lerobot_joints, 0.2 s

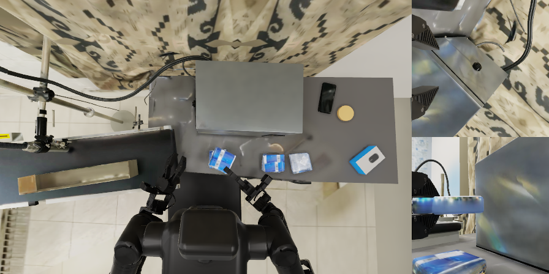R joints 64 -22 -10 -127 -90 31 42, 189 -109 122, 66 74 8, 4 7 -100, 21. L joints 69 19 -6 -144 40 -9 -12, 257 120 180, 90 -42 -12, -24 -71 66, 56. Camera 303 4 1089, 5 -1 -100, 0 -100 1
{"right_j1.pos": 64.3, "right_j2.pos": -22.2, "right_j3.pos": -9.5, "right_j4.pos": -126.7, "right_j5.pos": -90.2, "right_j6.pos": 31.5, "right_j7.pos": 41.8, "right_grip.pos": 20, "left_j1.pos": 68.7, "left_j2.pos": 18.7, "left_j3.pos": -6.4, "left_j4.pos": -144.0, "left_j5.pos": 40.0, "left_j6.pos": -9.0, "left_j7.pos": -11.9, "left_grip.pos": 52}

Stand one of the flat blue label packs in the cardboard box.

{"right_j1.pos": 59.4, "right_j2.pos": -15.4, "right_j3.pos": -1.1, "right_j4.pos": -131.7, "right_j5.pos": -89.0, "right_j6.pos": 29.1, "right_j7.pos": 33.2, "right_grip.pos": 0, "left_j1.pos": 71.0, "left_j2.pos": 21.7, "left_j3.pos": -10.5, "left_j4.pos": -143.4, "left_j5.pos": 51.1, "left_j6.pos": -11.3, "left_j7.pos": -16.8, "left_grip.pos": 49}
